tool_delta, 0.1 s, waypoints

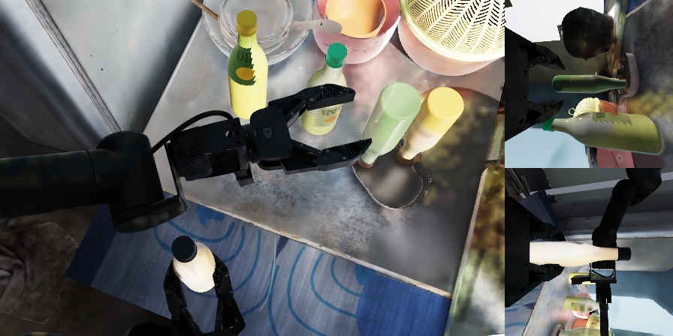R -85 761 125, -27 4 96, 96 0 27, 48. L 154 650 308, 97 -1 23, -23 0 97, 73. Camera 850, 0 94 34, 100 0 0

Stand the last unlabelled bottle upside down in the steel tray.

R500499500500500500456 L500499500499501500501
